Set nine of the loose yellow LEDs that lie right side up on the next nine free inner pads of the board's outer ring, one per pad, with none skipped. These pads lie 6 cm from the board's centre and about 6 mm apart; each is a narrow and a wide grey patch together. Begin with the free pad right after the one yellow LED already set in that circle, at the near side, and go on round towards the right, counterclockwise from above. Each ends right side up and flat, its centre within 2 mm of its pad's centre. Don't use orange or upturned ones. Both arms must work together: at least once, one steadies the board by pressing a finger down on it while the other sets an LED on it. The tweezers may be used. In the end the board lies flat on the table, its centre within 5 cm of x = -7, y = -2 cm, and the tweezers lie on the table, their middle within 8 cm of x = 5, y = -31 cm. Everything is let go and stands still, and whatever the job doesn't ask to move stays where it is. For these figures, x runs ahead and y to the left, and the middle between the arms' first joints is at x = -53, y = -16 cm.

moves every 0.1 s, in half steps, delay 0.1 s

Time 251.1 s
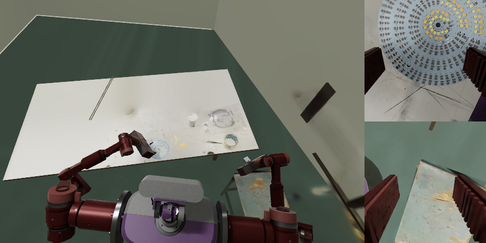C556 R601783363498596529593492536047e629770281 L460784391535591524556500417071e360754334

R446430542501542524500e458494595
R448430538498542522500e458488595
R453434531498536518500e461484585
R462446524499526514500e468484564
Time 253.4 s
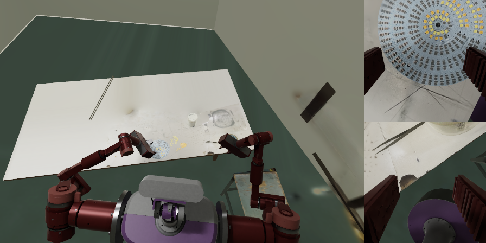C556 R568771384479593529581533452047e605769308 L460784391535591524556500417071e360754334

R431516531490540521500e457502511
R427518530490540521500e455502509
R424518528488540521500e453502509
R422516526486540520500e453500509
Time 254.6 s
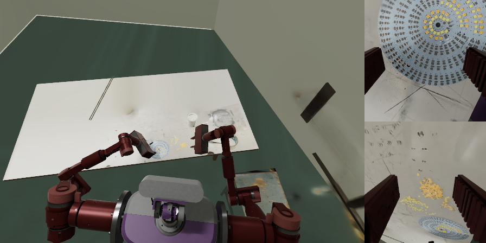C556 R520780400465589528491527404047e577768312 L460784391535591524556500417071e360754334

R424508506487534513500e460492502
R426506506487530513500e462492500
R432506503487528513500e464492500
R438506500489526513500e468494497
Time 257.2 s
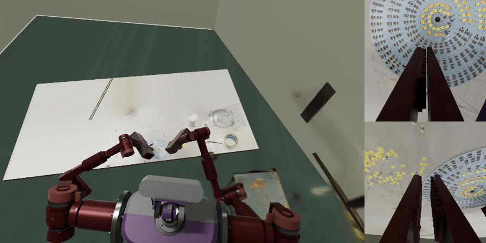C556 R487786401459586529441500419007e560766310 L460787390535591523556500417000e361756332

R502504500 L500504500
R502506500 L500504500
R502506498 L500504500
Le511512493
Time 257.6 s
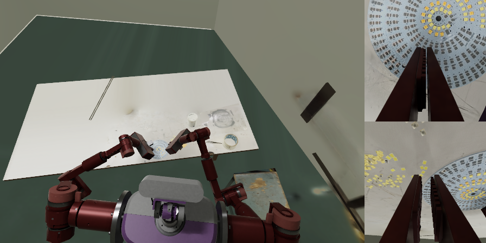C556 R488787400459587529441500419007e560766310 L460788390535591523556500417000e361757331

R502502500 L498502500e511512491
R502502500 L500504500
R502504498 L498504500
R502504498 L498504498
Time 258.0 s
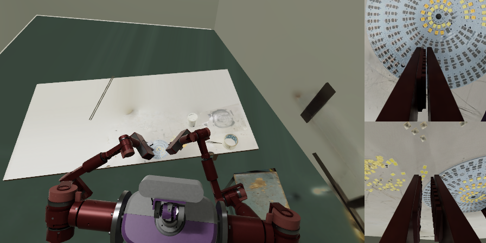C556 R488788400459587529441500419007e560767309 L460789390536590524556500417000e362758330

R502504500 L498504498
R502504500 L498504498
L498504498
Le509510491
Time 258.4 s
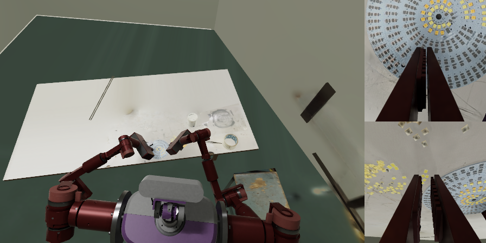C556 R489788400460587529441500419007e561767309 L460789390536590524556500417000e362759329

Le509510493
L498504500
hold
hold
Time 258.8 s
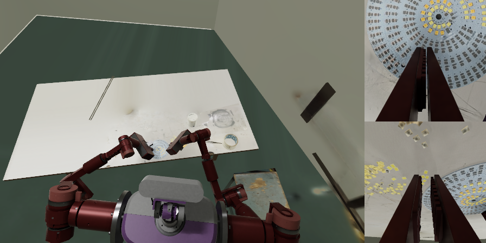C556 R489788400460587529441500419007e561767309 L460789391536590524556500417000e363760328

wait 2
R502504498
R504506498
R502506500
R500506500
R500504500500500500495
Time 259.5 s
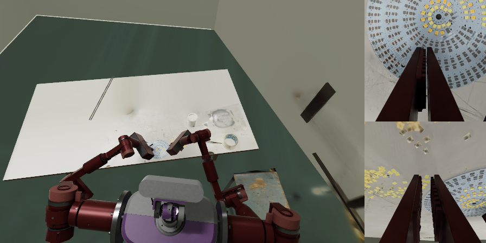C556 R489789400460587530441500419007e561767308 L460789391536590524556500417000e363760328

R502502500500500500495
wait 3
R498494500500500500508
R496488502
R494484499500484500500
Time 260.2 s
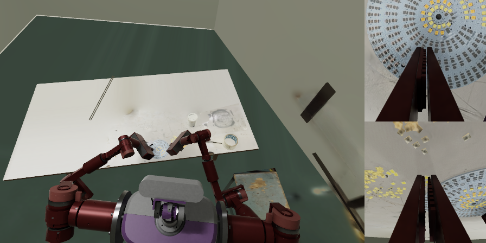C556 R489789400459586530441500419002e562767309 L460789391536590524556500417000e363760328

R493482495500470500500
R496488496498480500500
hold
hold
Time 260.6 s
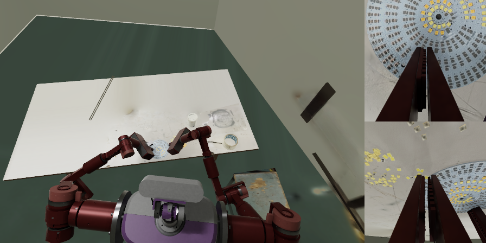C556 R488787399456587523453500412002e562765312 L460789391536590524556500417000e363760328

hold
hold
R492498497502496500500e502498504
R470492483504482502500e512494517
R448488467504466502500e524486534
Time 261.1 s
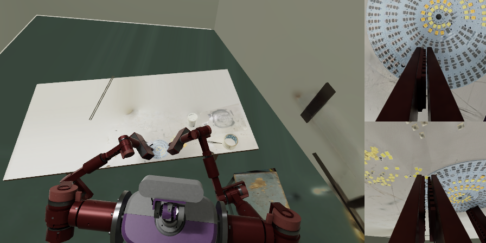C556 R485786397454586522458500409002e564764315 L460789391536590524556500417000e363760328

R441488454502454500500e531476549
R448494445502448498500e536472555
R462502442500450498500e540470554
R478508448498458498500e539470548
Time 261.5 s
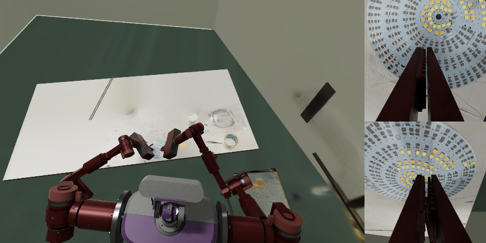C556 R474785387450586507488502401002e569760322 L460789391536590524556500417000e363760328

R492508463498468498500e530474539
R500506478498482498500e519482524
R501502492498494498500e507492509
hold
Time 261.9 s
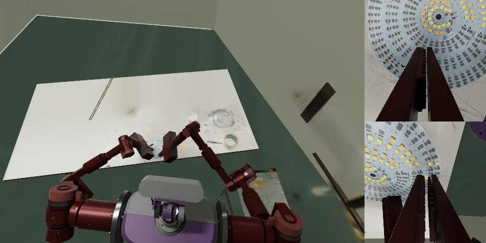C556 R472786380450587496508500400002e575756329 L460789391536590524556500417000e363760328

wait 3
R500502500
R502504500 L498504498
R502506500 L498504498
R502504498 L498504498
R502504498 L498504498
R502506500 L498504498
R502504500 L496504500e509510493
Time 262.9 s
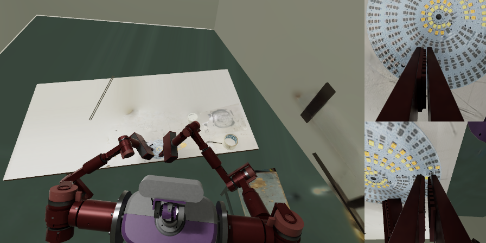C556 R473787380451587496508500400002e575756329 L460789391536590525556500417000e363760328

R502504498 L496504500e511510491
R502504500 L500504496
L498504498
L498504498
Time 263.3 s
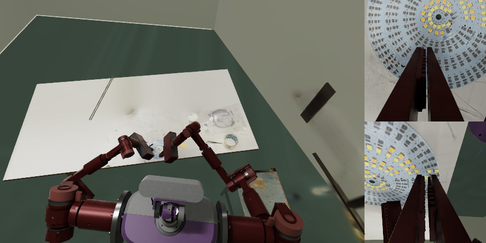C556 R473787380451587496508500400002e575757329 L460789391537590525556500417000e364761327

L498504498
L498504498
L498504498
L498504500
L496504500
L498504498
hold
L498504498
L498504498
L496504498
L498504498
R504504500 L498504500
R506506497 L498504500
R506506499 L498504498
R504506500 L498504498
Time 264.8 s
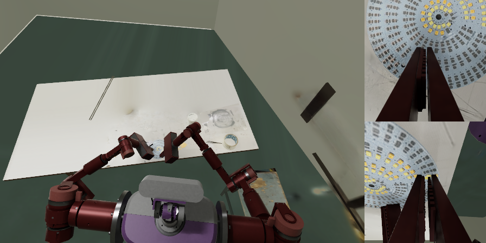C556 R474788380451587496508500400002e576757328 L460789391537590525556500417000e364761327

R502506500 L498502498
R500504500500500500514 L496504498
R500502500500500500506 L496504498e508506495
Le508506495
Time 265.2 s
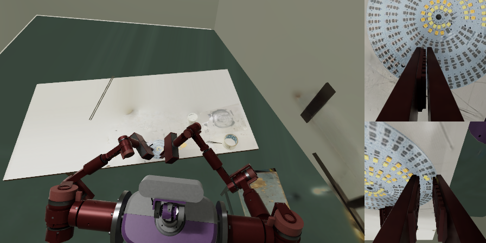C556 R474789380450587495509500400009e576757328 L460789391537590525556500417000e364761326

L500504498
L498504500
L498504498
L498504498
R500498502 L496504498
R498494502 L498504498
R498494500 L498504498
R500494500 L496504500
R500494500 L498504500
R498496502 L498504498
R498496502500502500500 L498502498e510508495
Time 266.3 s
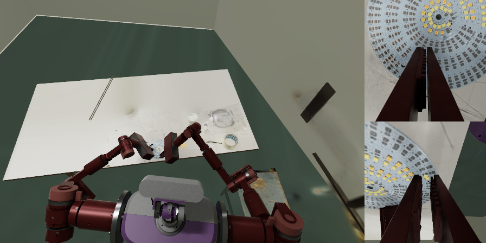C556 R474788380450587496509500400006e576757328 L460789391537590525556500417000e365762326

R500494502500506500500 Le512510495
R500496502500506500500
R500496502500506500500
R500494504500506500500 L498502500
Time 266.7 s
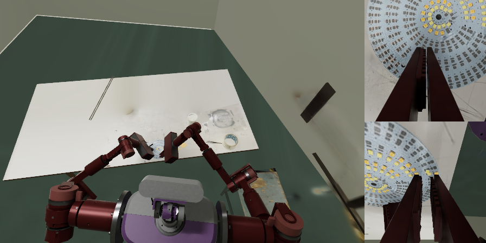C556 R474787380450587497505500400006e576757328 L460789391537590525556500417000e366763325

R502496504500506500500
R500496502500506500500
R500496502500506500500
Le510506495
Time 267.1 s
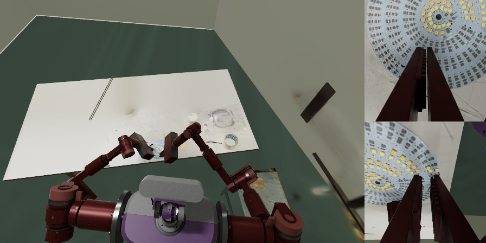C556 R474786381450587499501500400006e576757328 L460789391536590525556500417000e367763325

Le510506495
hold
hold
hold
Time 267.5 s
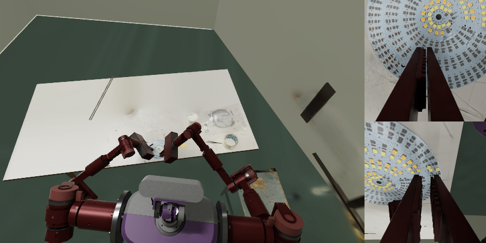C556 R474786381450587500500500400006e576757328 L460789391536590525556500417000e367764325

R508498519e498498502
R531496567502502500500e493488511
R558498609e488478519
R571500617e486472524
R564506596e486474522
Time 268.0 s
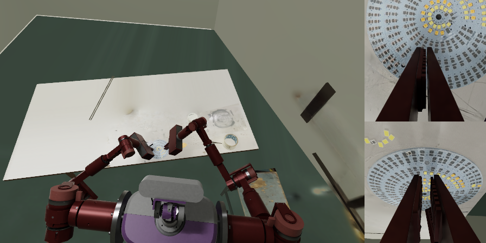C556 R485787400451587501499501400006e575754331 L460789391536590525556500417000e367764325

R540504556498500500500e490482515
R516502520e495492507
R502500504
hold
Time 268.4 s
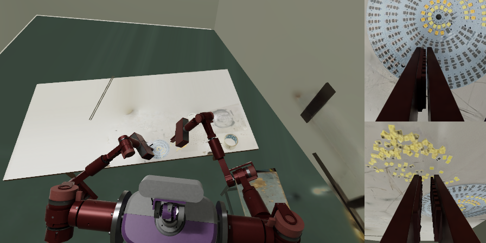C556 R490787407451587501499500400006e573752333 L460789391536590525556500417000e367764325

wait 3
R502502498
R502504498
R502506500
R502504500
R502504498
R502504498
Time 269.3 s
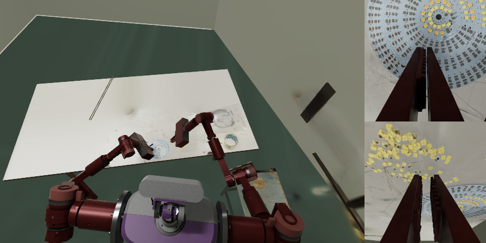C556 R490788407451587501499500400006e573752333 L460789391536590525556500417000e367764325

R504504500
R502504500
hold
hold
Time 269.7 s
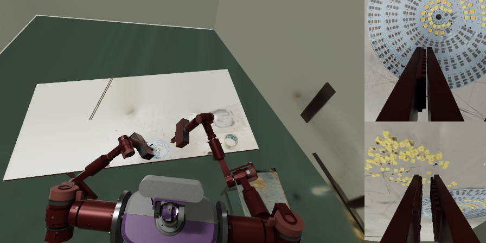C556 R491789406451587500499500400006e573752332 L460789391536590525556500417000e367764325

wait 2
R502502498
R506502495
R504506498
R502508500
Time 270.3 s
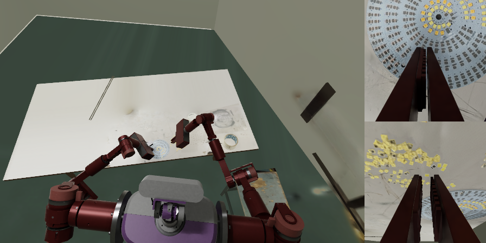C556 R491789406451587501499500400006e574753332 L460789391536590525556500417000e367764325

R502506500
R502502500500500500495
R500502500500500500495
hold
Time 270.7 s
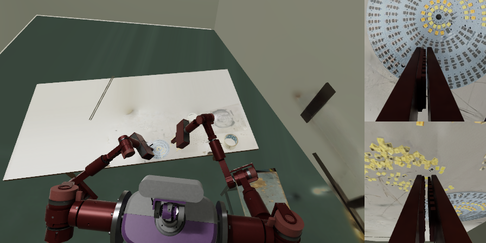C556 R491789406450587500500500400002e574753332 L460789391536590525556500417000e367764325

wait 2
R498494500500500500508
R496486502
R496484498500484500500
R495484494500468500500
R496488496500480500500
R498494500
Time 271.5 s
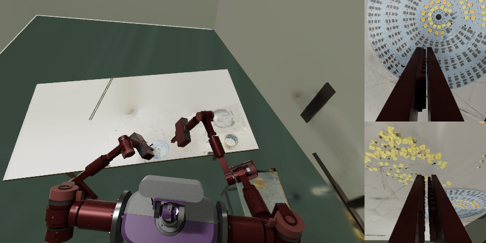C556 R491787406451587495513501401002e573750335 L460789391536590525556500417000e367764325

hold
hold
R479498472500494500500e498506496
R434496410500480500500e493516487
R405498357500470500500e490522479
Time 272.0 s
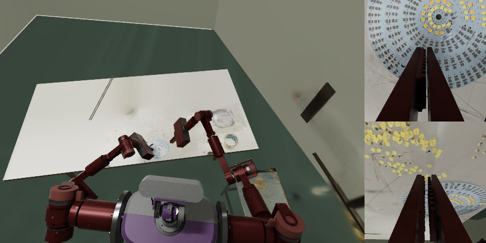C556 R485786398451587492519501402002e572750334 L460789391536590525556500417000e367764325

R422502371500474500500e492520483
R467502439500488500500e497508492
R495500486
hold
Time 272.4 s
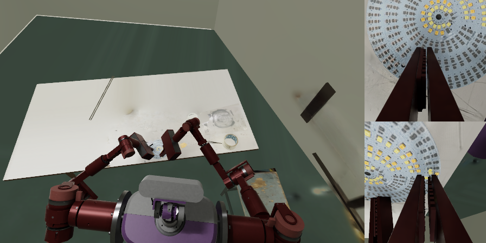C556 R474787380453587485531500405002e571753332 L460789391536590525556500417000e367764325

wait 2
R500502500
R502504500
R502504500
R502504500
R502504498
R502504498
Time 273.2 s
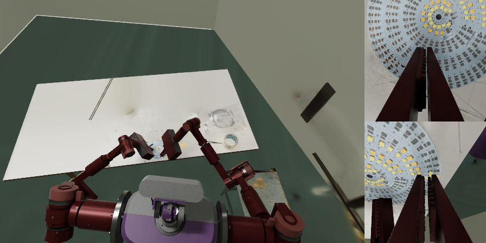C556 R475787381453587485531500405002e572753332 L460789391536590525556500417000e367764325

R502506498
R502506500
hold
hold
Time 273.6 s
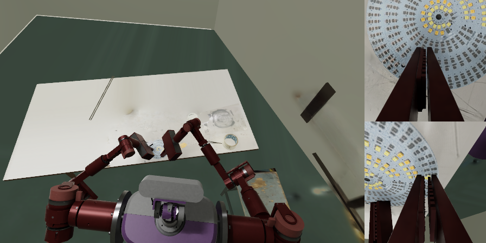C556 R475788380453587485530500405002e572754331 L460789391536590525556500417000e367764325

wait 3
R502504500
R504506500
R504506502
R502504502
R500502500500500500514
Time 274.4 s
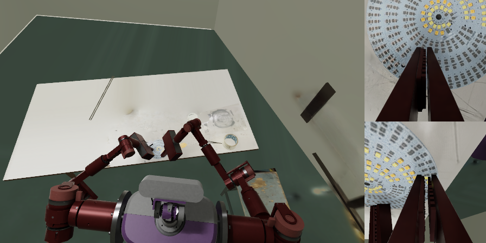C556 R476789381453587485531501405002e573754331 L460789391536590525556500417000e367764325

R500502500500500500506
hold
hold
hold
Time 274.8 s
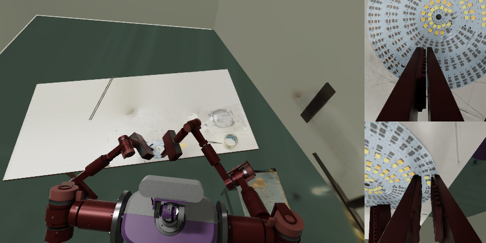C556 R476789381453587485531501405007e573754331 L460789391536590525556500417000e367764325

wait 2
R500494500
R498486500
R499484506500516500500
R499484510500532500500
R501484508500536500500
R503484510500536500500
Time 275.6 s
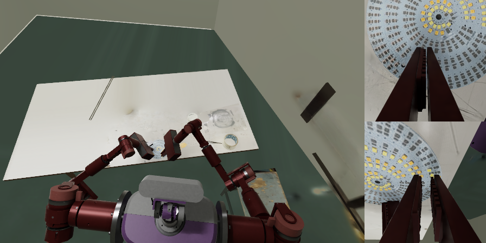C556 R476786382451587494513500401007e573756329 L460789391536590525556500417000e367764325

R501490506500520502500
hold
hold
hold
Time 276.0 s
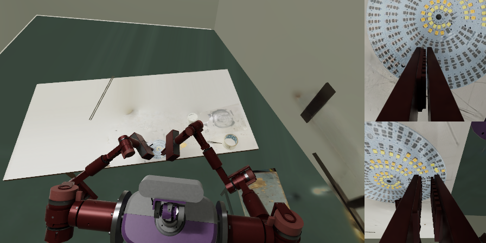C556 R476784383450587498503500400007e574758327 L460789391536590525556500417000e367764325

hold
R511502529500516500500e498502496
R542508592500552500500e495510486
R572514633500576500500e494516479
R570516607500564500500e494512481
R535508545500528500500e497506490
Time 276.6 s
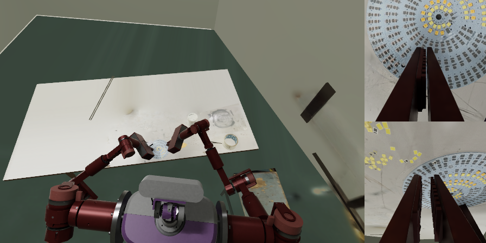C556 R488786405454587520461501408007e573760324 L460789391536590525556500417000e367764325

R507502507
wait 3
R502502500
R502504500
R502504498
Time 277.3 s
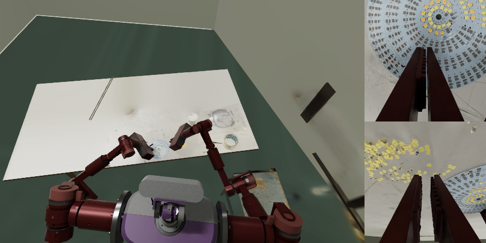C556 R489787406455587521459501409007e573760323 L460789391536590525556500417000e367764325

R502504498
R502504500
R502504500
R504506498
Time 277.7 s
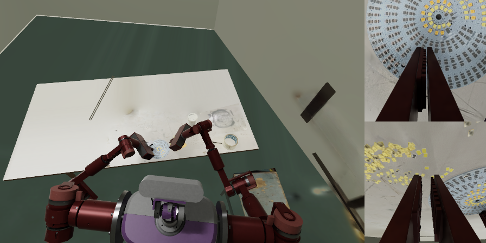C556 R489788405455587521459500409007e573761323 L460789391536590525556500417000e367764325

R504506498
R502504500
hold
hold
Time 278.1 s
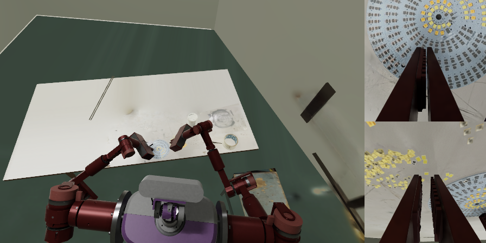C556 R490789405455587521459500409007e574761322 L460789391536590525556500417000e367764325

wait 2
R502502498
R502504498
R502506498
R502508498
R500506500
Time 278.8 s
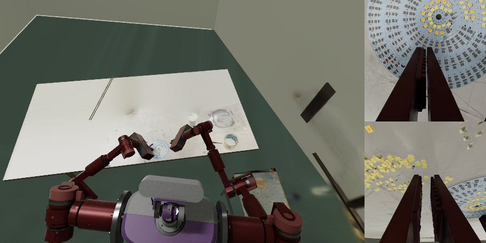C556 R490789405455587521459500409007e574762322 L460789391536590525556500417000e367764325

R500502500500500500495
R500500500500500500495
hold
hold
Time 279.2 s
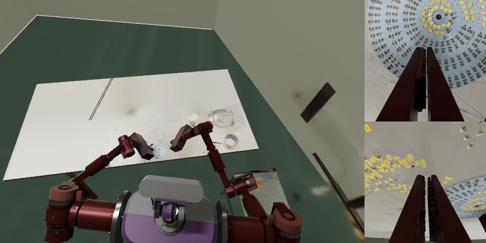C556 R490789405454586521459500409002e574761322 L460789391536590525556500417000e367764325

hold
R498494500500500500508
R496486502
R496482498500484500500
R493482495500468500500
R498490496500480500500
hold
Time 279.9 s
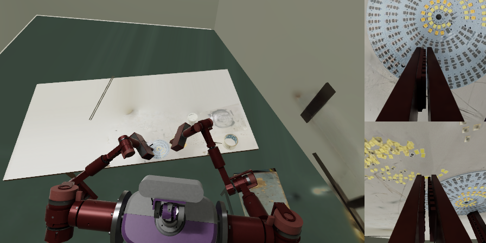C556 R489786405452587515472501404002e574759325 L460789391536590525556500417000e367764325

hold
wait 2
R493500495500494500500e496496504
R480502478500480498500e493490511
R467504457500462496500e490484517
